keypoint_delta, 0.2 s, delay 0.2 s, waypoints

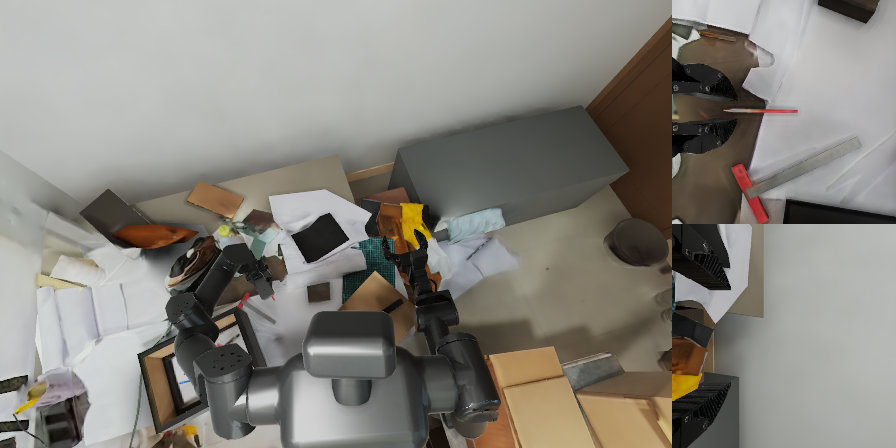R 220 1148 478, -21 24 95, 97 -3 22, 105. L -312 1370 354, 0 100 0, -85 0 -53, 22. Camera 1394, -1 91 41, 100 1 0

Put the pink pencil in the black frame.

L500506500496501497503501502
